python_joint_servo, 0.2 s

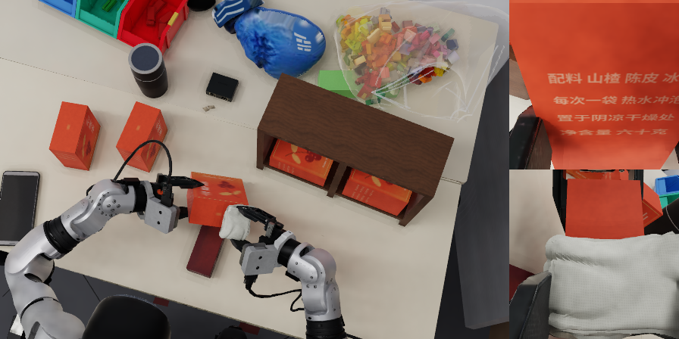R joints -33 -58 10 -8 24 -9 60, 289 -72 180, 26 91 -32, 76 2 66, 56. L joints -47 50 -30 -11 -10 12 -49, 326 24 124, 39 -80 -47, -79 -2 -62, 49. Camera 42 -174 1392, 28 8 -96, 30 -95 0
right.servo_j([-0.582, -1.011, 0.170, -0.139, 0.420, -0.163, 1.043])
right.gripper.move(0.056)
left.servo_j([-0.825, 0.872, -0.527, -0.191, -0.166, 0.204, -0.854])
left.gripper.move(0.049)

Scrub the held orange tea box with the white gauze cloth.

right.servo_j([-0.596, -0.949, 0.182, 0.070, 0.375, -0.338, 1.117])
right.gripper.move(0.017)
left.gripper.move(0.006)
